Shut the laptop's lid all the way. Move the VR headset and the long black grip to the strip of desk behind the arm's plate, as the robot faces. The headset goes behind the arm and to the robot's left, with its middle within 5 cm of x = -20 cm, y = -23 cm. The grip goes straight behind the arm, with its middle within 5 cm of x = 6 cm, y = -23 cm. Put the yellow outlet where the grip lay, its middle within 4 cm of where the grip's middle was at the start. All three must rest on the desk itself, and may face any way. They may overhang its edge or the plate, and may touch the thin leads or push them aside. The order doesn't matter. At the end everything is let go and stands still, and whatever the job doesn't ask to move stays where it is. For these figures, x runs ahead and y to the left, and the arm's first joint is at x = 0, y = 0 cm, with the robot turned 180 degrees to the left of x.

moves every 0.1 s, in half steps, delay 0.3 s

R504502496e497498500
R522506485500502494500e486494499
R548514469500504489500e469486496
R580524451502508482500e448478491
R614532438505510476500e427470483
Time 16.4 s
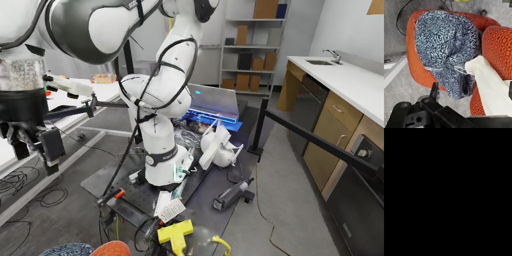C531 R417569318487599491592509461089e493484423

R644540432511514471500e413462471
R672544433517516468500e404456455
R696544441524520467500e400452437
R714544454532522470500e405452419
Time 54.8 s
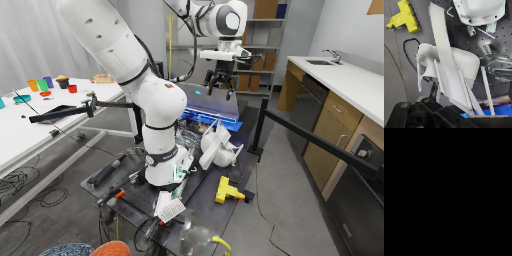C531 R526574429482596480423499564088e450473367

R514490568503496500470e512488566
R514490574503496500480
R518492576503494503471
R518492576504494504480
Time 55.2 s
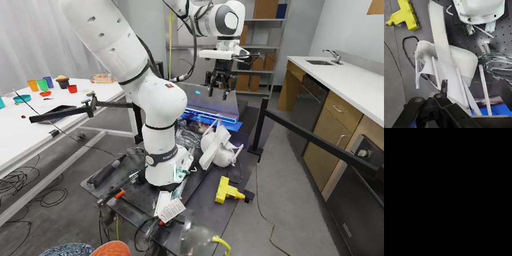C531 R525574432484596478422501563064e451472369

R521488581507494505468e530490568
R521486590507496505474e530492570
R531480613511492500470
R540476632513488499479
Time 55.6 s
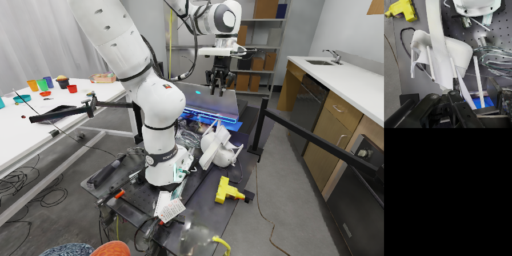C531 R525573441484596475420502560032e453471377

R545470649517484501486
R545466660520482501495e577494574
R546466670520482501500e584496575
R543466678521482499500
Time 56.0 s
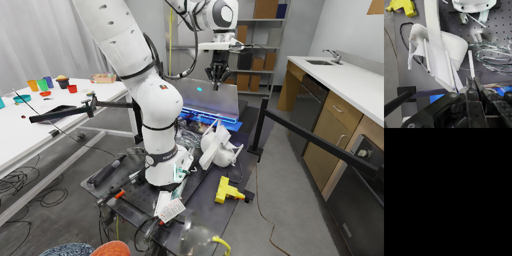C531 R526568449487596475418504557003e454471382

R540474687526482498500
R541480691528484498500
R547492691528490495500
R550500689528492495500
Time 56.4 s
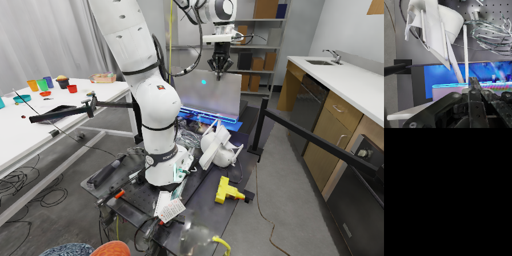C531 R531562470493598480413504549000e463470391

R551514687527496494500
R548524687527498494500
R544538686527500494500
R541550686529500493500
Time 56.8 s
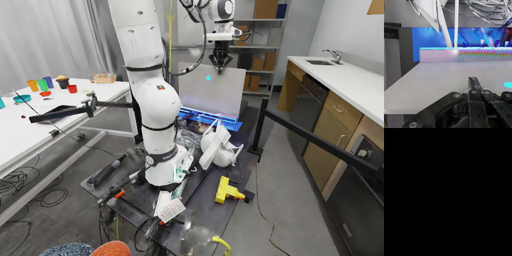C531 R536562492498600490411502545000e474471398

R537564678530500494500
R535576673530500494500e621562568
R532588658528500495500e618568565
R530598650528500495500
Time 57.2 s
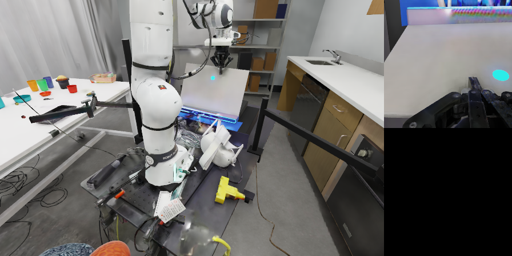C531 R541567510503600499410503544000e486475405

R528602630526500498500
R527604614524500499500
R522598594520500501500
R520594580517500498500e573572544
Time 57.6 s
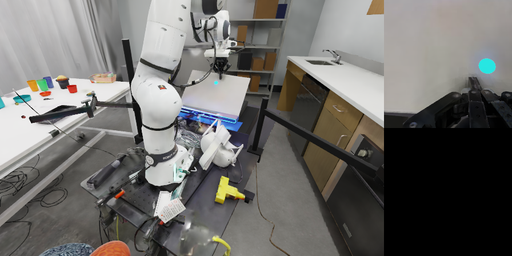C531 R545582531509599511410503544000e499483415

R519586567514500498500e567568536
R516580559513500499500
R515576554513500502500
R517576550513500502500
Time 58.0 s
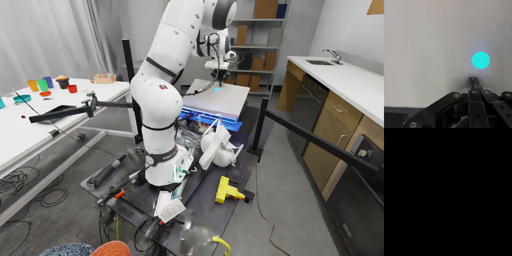C531 R547596540512598517410503544000e508491421

R514554542510500502500e540552523
R512534533507500502500e529538517
R510516526
R509504522
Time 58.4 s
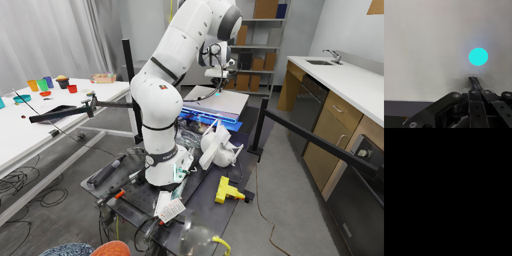C531 R548606544511597520411501545000e513497424

R508500517
R508498514
R508498512
R507498507
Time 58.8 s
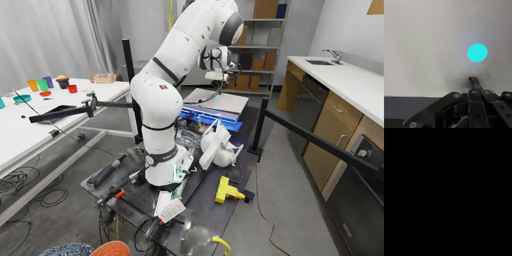C531 R548609546511597521411501545000e516500426

R506498503
hold
hold
hold
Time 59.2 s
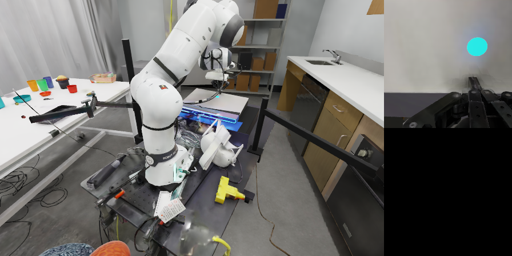C531 R549609548511597522411499545000e517502426

hold
hold
hold
hold
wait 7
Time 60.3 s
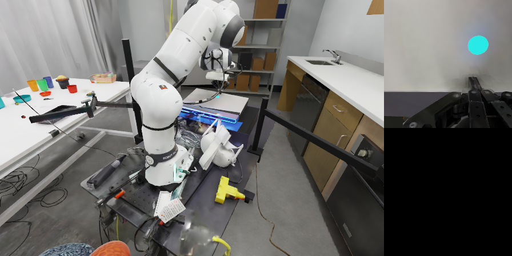C531 R549609548511597523411499545000e517502426

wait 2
R499502499
R499506499
R499510499
R499514499
R499518499e520516495
R499522499e524520494
R499526499
R497530497
R496534496497506503500
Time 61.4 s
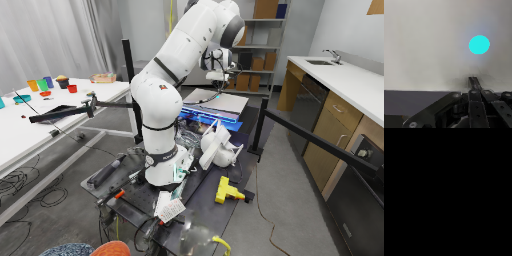C531 R550609548511597523410500543000e517502426

R496536496497506503500
R496538498497506503500e524528502
R496538498497506503500e525530501
R496540498498506504500
